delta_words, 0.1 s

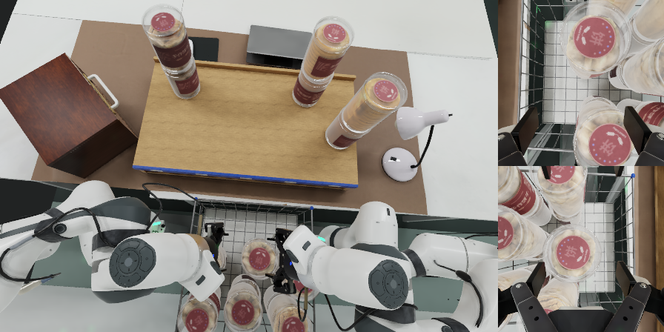R 83 699 -62, -44 90 3, 8 1 100, 88. L -39 711 -50, 35 94 -2, -5 -1 -100, 87. Camera 970, 4 96 27, 100 -4 0

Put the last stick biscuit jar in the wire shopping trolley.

R left 14 up 37 away 60 tipaway 0 open 1 L left 27 up 51 away 58 tipaway 1 cw 1 tipleft 2 open 1
